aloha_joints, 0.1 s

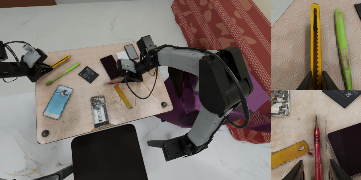R joints 14 116 72 -31 -44 -68, 365 -104 47, 2 72 -70, 100 -4 -1, 30. L joints 2 124 82 -21 38 52, 487 224 41, 38 -60 -70, -86 -52 -2, 13. Camera 91 -22 614, 33 -21 -92, -25 -96 12
[0.037, 2.168, 1.434, -0.370, 0.664, 0.909, 0.13, 0.237, 2.020, 1.251, -0.542, -0.762, -1.190, 0.31]

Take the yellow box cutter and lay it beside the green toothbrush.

[0.040, 2.232, 1.407, -0.293, 0.664, 0.920, 0.00, 0.237, 2.020, 1.253, -0.547, -0.762, -1.190, 0.30]
